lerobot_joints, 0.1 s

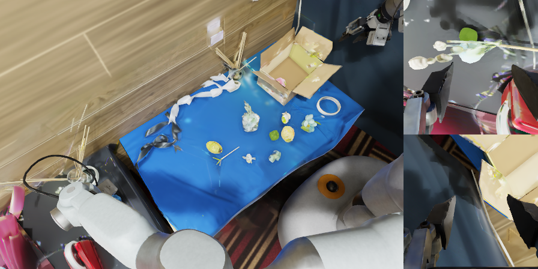R joints -111 -11 83 121 -15 8 -70, 444 -339 225, 38 -5 -92, 58 79 20, 54. L joints 144 29 -78 -43 -11 -5 44, 536 761 77, 25 35 -90, -95 -10 -30, 59. Camera 192 471 897, 38 -22 -90, -61 -79 -6
{"right_j1.pos": -111.0, "right_j2.pos": -11.4, "right_j3.pos": 82.6, "right_j4.pos": 120.7, "right_j5.pos": -15.0, "right_j6.pos": 8.3, "right_j7.pos": -70.2, "right_grip.pos": 58, "left_j1.pos": 143.9, "left_j2.pos": 28.9, "left_j3.pos": -77.5, "left_j4.pos": -42.7, "left_j5.pos": -11.2, "left_j6.pos": -4.9, "left_j7.pos": 44.3, "left_grip.pos": 64}

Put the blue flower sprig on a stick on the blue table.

{"right_j1.pos": -111.0, "right_j2.pos": -11.4, "right_j3.pos": 82.6, "right_j4.pos": 120.7, "right_j5.pos": -15.0, "right_j6.pos": 8.3, "right_j7.pos": -70.2, "right_grip.pos": 58, "left_j1.pos": 143.6, "left_j2.pos": 31.7, "left_j3.pos": -75.0, "left_j4.pos": -43.3, "left_j5.pos": -6.7, "left_j6.pos": -4.5, "left_j7.pos": 44.6, "left_grip.pos": 72}
